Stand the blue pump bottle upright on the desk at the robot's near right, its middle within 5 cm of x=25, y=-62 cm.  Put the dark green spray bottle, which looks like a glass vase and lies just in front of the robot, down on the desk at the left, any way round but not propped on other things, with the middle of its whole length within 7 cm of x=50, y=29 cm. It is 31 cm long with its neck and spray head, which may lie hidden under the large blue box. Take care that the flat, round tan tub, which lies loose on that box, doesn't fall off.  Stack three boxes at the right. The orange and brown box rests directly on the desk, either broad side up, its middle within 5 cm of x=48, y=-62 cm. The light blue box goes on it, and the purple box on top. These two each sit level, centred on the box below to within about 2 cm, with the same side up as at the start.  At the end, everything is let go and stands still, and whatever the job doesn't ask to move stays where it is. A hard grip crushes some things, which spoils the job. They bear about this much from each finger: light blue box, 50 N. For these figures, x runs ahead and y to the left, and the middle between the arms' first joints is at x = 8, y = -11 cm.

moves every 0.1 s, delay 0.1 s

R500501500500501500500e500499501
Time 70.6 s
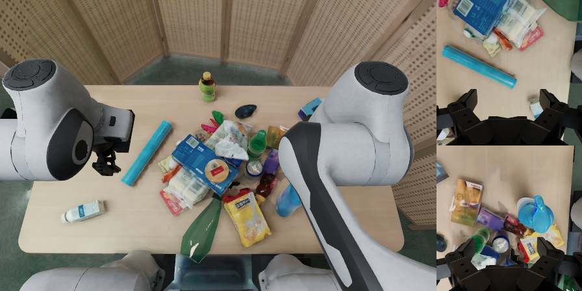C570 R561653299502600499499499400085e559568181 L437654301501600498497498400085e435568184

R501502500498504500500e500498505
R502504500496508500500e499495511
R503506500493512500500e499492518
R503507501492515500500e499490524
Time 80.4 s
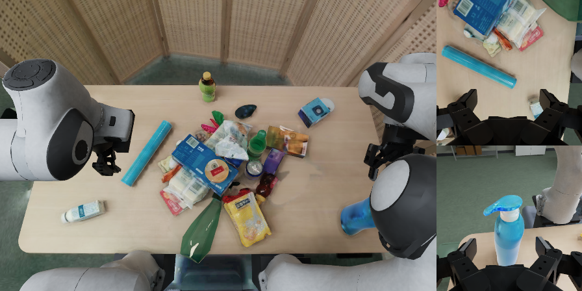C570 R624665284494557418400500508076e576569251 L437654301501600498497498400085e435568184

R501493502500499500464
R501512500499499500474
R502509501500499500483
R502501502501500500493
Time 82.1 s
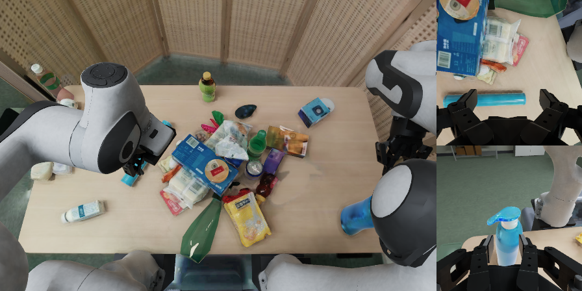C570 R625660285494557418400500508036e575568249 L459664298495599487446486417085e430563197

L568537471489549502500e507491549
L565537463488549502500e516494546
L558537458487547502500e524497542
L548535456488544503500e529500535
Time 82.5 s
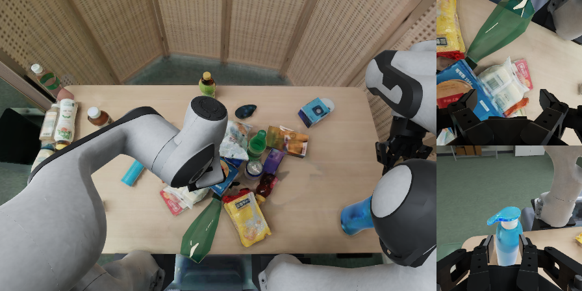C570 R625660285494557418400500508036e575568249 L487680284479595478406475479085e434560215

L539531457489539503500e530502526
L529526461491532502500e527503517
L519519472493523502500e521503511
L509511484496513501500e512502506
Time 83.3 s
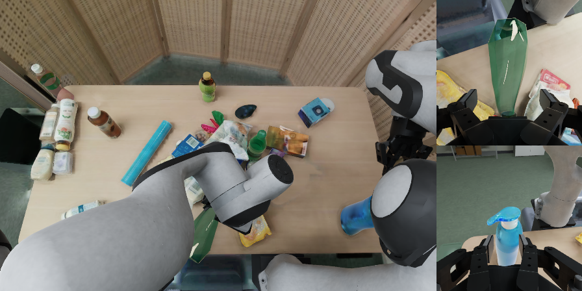C570 R625660285493557418400500508036e575568249 L503694263462590480413472542085e448561227

hold
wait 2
L498511499502500504494
L496522499504500507494
L496530498505501509495
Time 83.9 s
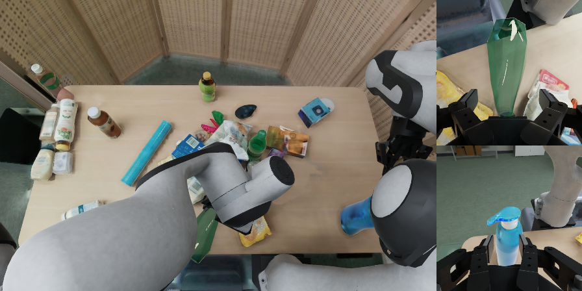C570 R625660285493557418400500508036e575568249 L502696263458589481414469541081e450562228

L498528499505501509500
L496524500505501509500
L496524500505500509500
L493523499503500506500
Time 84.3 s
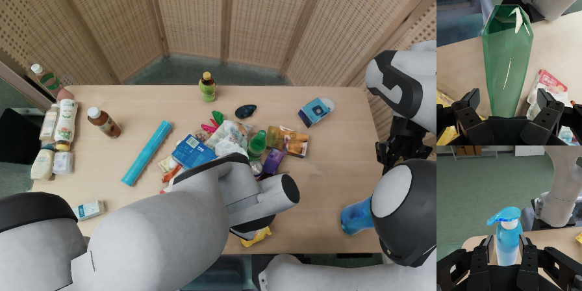C570 R625660285493557418400500508036e575568249 L500707262446584488420455539078e461566234

L492522500502500503500
L489518500
L487517499
L490514499
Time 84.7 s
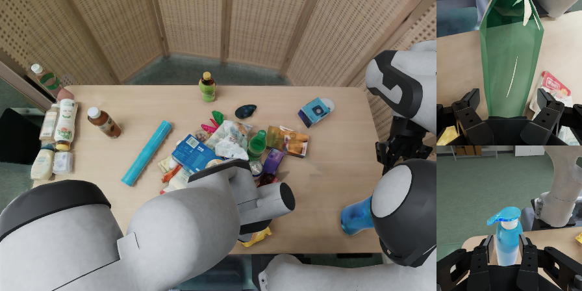C570 R625660285493557418400500508036e575568249 L496716262443581489422450538078e467569237

L493510499
L498505501501501500460
L499502501500501500460
L500501500500500500460
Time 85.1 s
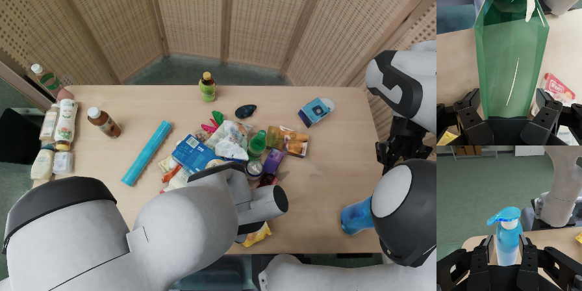C570 R625660285493557418400500508036e575568249 L494719261442581490422450538071e469570238

L500501500500500500460
L500501500500500500460
L499502500500500499460
L497499493499497498460
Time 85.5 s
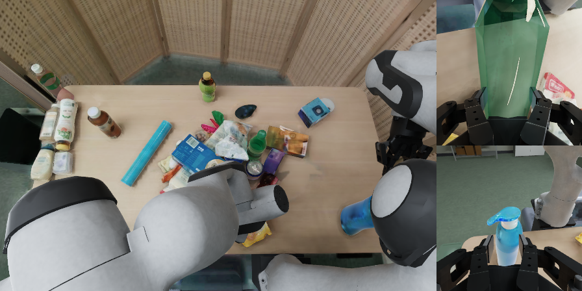C570 R625660285493557418400500508036e575568249 L494719261442581490423450538057e468569238

L495497487498495496490
L493494478497493494490
L492491474497493494490
L493489473496494495490
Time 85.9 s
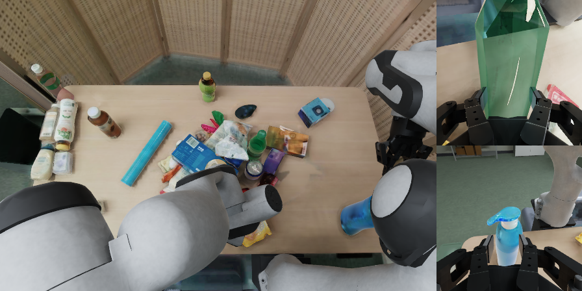C570 R625660285493557418400500508036e575568249 L492718256448584484417455534057e464567236

L494488474497496496490
L495486476498498498490
L495484476498499499490
L497479480499500500490
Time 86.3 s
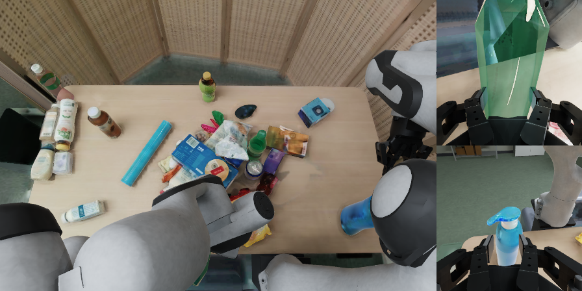C570 R625660285493557418400500508036e575568249 L490713245452585478414460531057e455563229

L498476485
L499467490500501501490
L499461493
L502451501
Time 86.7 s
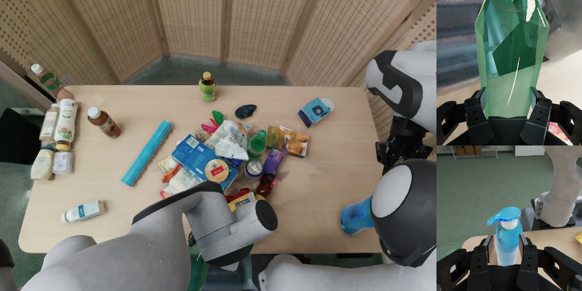C570 R625660285493557418400500508036e575568249 L489703240452585478414459532057e445561222

L503444507501500500490
L505441512502500499490
L505443515
L502468509
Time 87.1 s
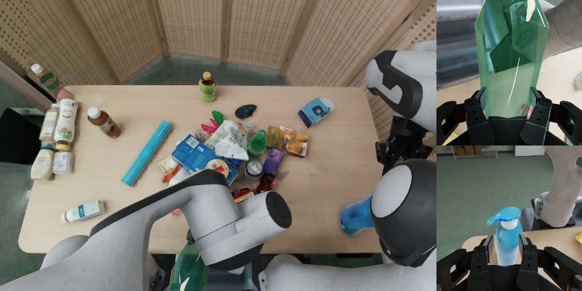C570 R625660285493557418400500508036e575568249 L491681243453586480414460531057e431560214

L500490503
L499505499
L500502499
L500497500
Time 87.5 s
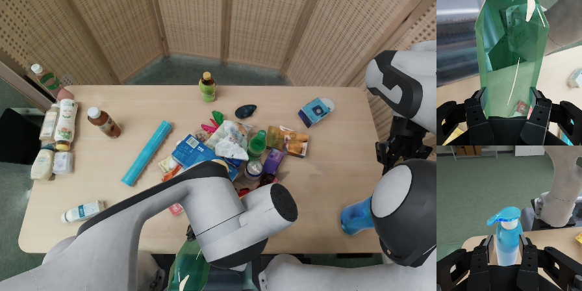C570 R625660285493557418400500508036e575568249 L491676245453586480414460531057e429560213

L499498500
hold
hold
hold
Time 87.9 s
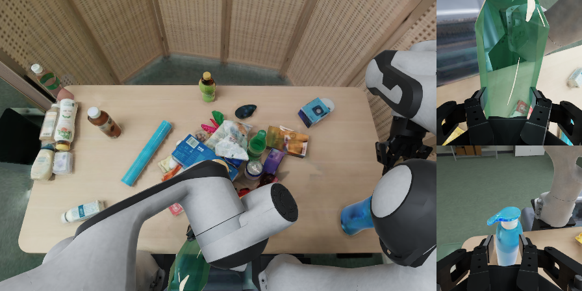C570 R625660285493557418400500508036e575568249 L491676245453586480414460531057e428561212

L500500502501499500490e500500499
L500500506501495500490e502500500
L500500514501489500490e505499501
L499499522500483499490e509499503
L498500529499478499490e513499505
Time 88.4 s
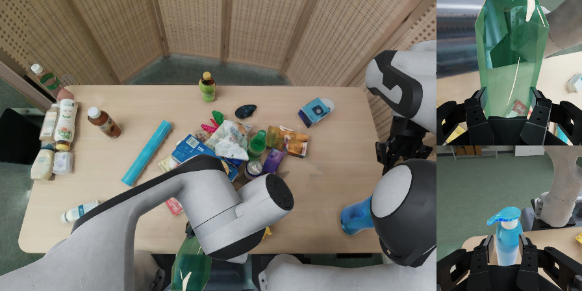C570 R625660285493557418400500508036e575568249 L491675248455586476411459520057e429560213

L495500535499474499490e514499507
L492500540499470500490e515499511
L488499546499467500490e514499514
L481499550499464500490e513500516
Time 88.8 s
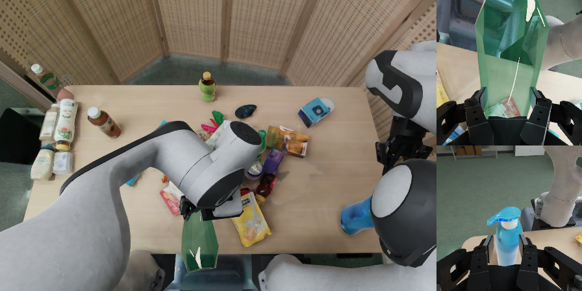C570 R625660285493557418400500508036e575568249 L488675264469586459410460482057e434560216

L474500553499462500490e510500517
L466500554499461500490e507501520
L459500555499459500490e504501522
L451500554499458500490e500502523
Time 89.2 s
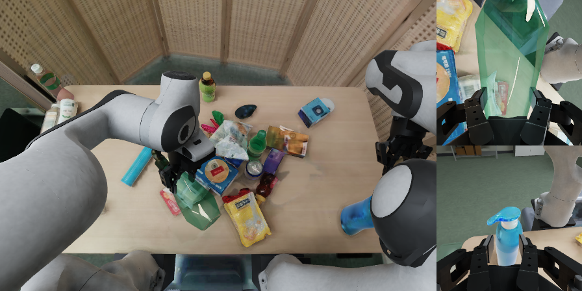C570 R625660285493557418400500508036e575568249 L475675286497586448435459436057e437560223

L443501550498458500490e496502524
L436502545497459500490e492503524
L431502539497460500490e488503522
L428501532498462500490e485504518
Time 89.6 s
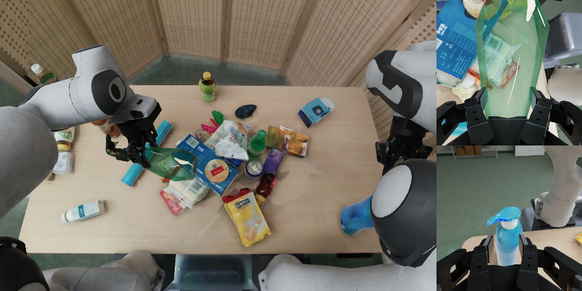C570 R625660285493557418400500508036e575568249 L449676306528584454486456411057e435561232

L428501523498464499490e484503514
L430501516498466499490e483504512
L432502510497469499490e482504511
L439502505498473499490e483504508
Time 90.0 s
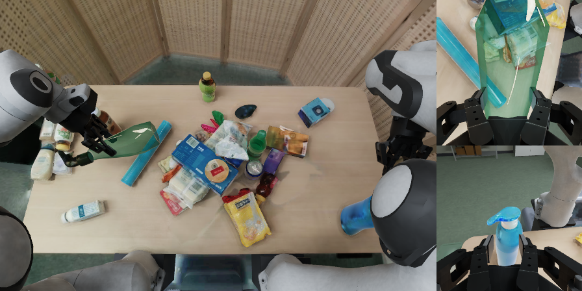C570 R625660285493557418400500508036e575568249 L418676315549583472533453418057e428562237

L448501501498477499490e484503505
L458501498499482499490e486503502
L470501498499487499490e489502501
L485501500499493499490e493502501
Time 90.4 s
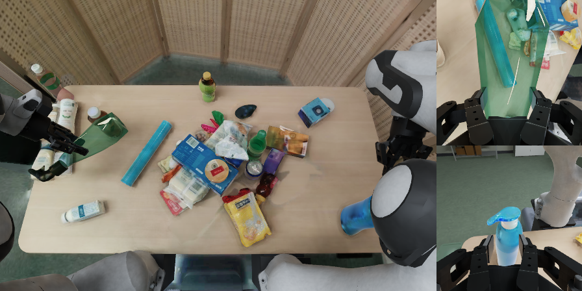C570 R625660285493557418400500508036e575568249 L397677314556582487556450434057e422564239

L496501502e497501501
L501500503
hold
hold
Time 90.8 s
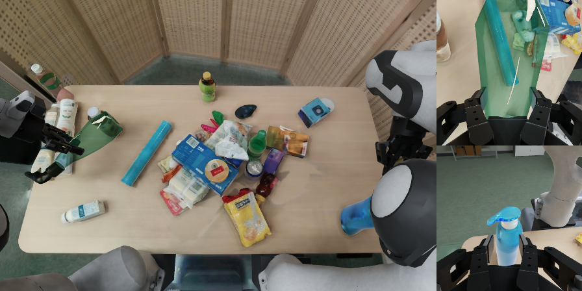C570 R625660285493557418400500508036e575568249 L394677314557581488558450436057e420564240

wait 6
L500515500
L500530501
L500527501
L500525501
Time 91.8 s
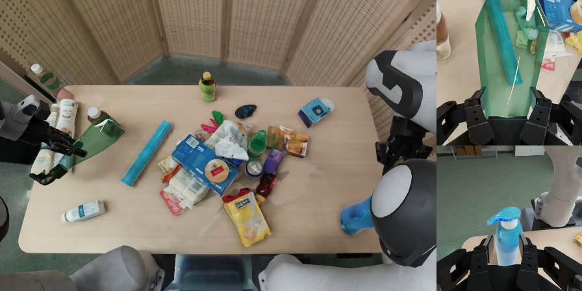C570 R625660285493557418400500508036e575568249 L394684314558581488558449437057e418565243

L499524501
L500523500
L500528501
L499526502
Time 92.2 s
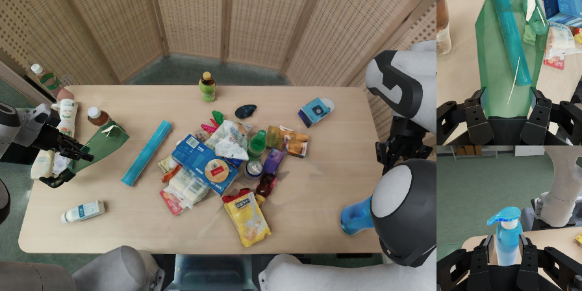C570 R625660285493557418400500508036e575568249 L394694314558581488558449437057e415568248

L499521501
L501527500
L500527502
L500522501
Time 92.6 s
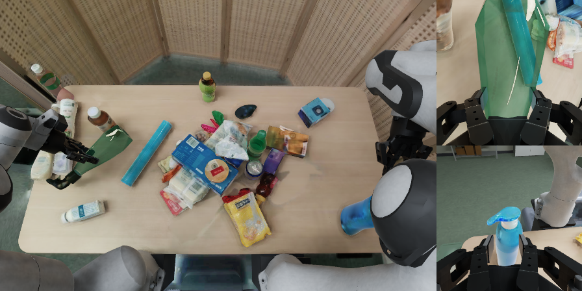C570 R625660285493557418400500508036e575568249 L394704315557581488558449437057e412571253

L500520500
L499515501
L500520501
L500526501
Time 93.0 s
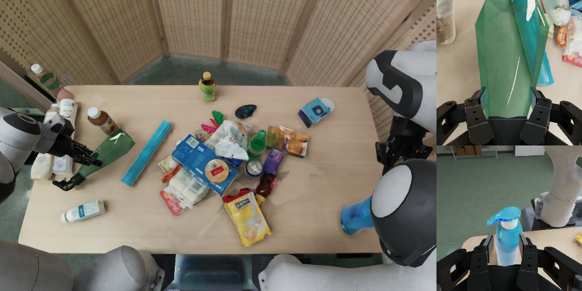C570 R625660285493557418400500508036e575568249 L394712315557581488558449437057e409574257

L500517502
L499508501
L500502500501500501522
L500501500501500501522
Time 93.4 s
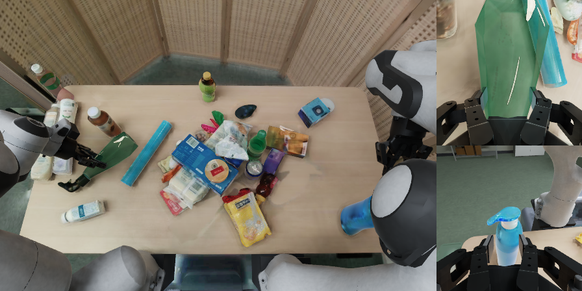C570 R625660285493557418400500508036e575568249 L394719315557581488558449436057e407577261

L500501499500500500522
L500500499500500500515
L493490501500500500506
L485480503
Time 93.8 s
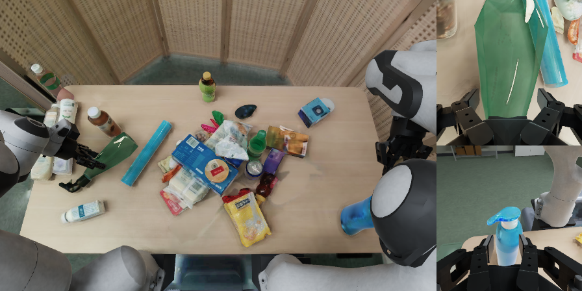C570 R625660285493557418400500508036e575568249 L394719315557581488558450436079e407577260

L482470503
L484470501
L492462499
L495451499
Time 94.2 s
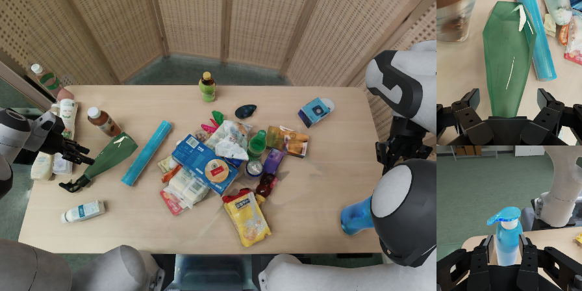C570 R625660285493557418400500508036e575568249 L387707317557581489558450436079e409574256

L496441495
L495442491
L494448486
L492449485
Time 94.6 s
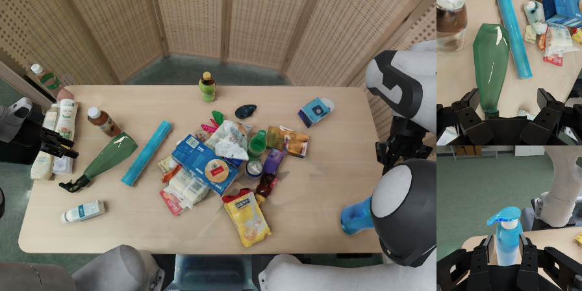C570 R625660285493557418400500508036e575568249 L385684315557581489558450436079e415567245

L490448483
L489448482
L489449481
L490449482
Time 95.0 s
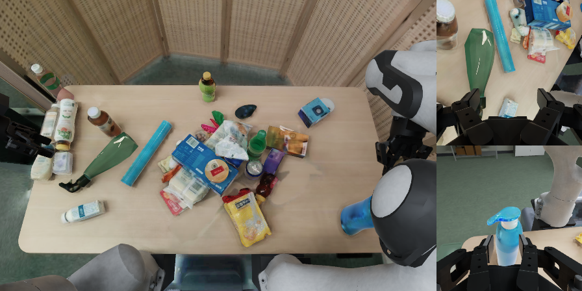C570 R625660285493557418400500508036e575568249 L381662308557581489558450436079e420563236

L494471489
L498492496
L501508501
L500505501
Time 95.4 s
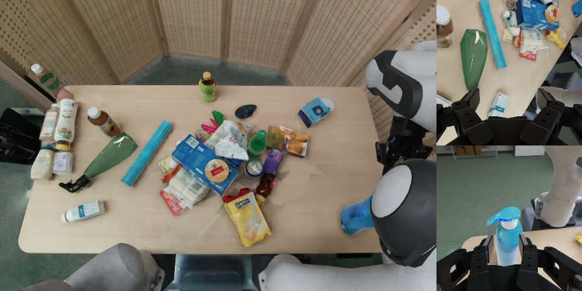C570 R625660285493557418400500508036e575568249 L379652304557581489558450436079e422562231

hold
hold
hold
hold
